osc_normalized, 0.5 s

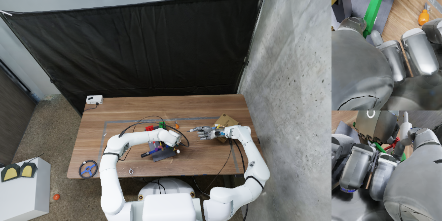R 525 -194 240, -12 95 30, -14 -31 94, 12, tips -37 -153 228, -37 -174 230, -13 -144 130, 6 -146 130, 25 -150 123. L 529 -16 107, 60 56 -57, 23 -81 -55, 14, tips -33 150 233, -33 171 232, -12 143 138, 9 144 134, 28 149 125. Camera -86 2 1391, 56 -1 -83, -4 -100 -2

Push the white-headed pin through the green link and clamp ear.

[0.000, 0.000, 0.000, 0.000, 0.000, 0.000, 1.00, 0.000, 0.000, 0.000, 0.000, 0.000, 0.000, 0.000, 0.000, 0.000, 0.000, 0.000, 0.000, 0.000, 0.000, 0.000, -0.010, -0.002, 0.003, 0.046, -0.110, -0.035, 1.00, 0.025, 0.047, -0.026, 0.016, -0.053, -0.024, 0.000, 0.000, 0.000, 0.000, 0.000, 0.000, 0.000, 0.000, 0.000]
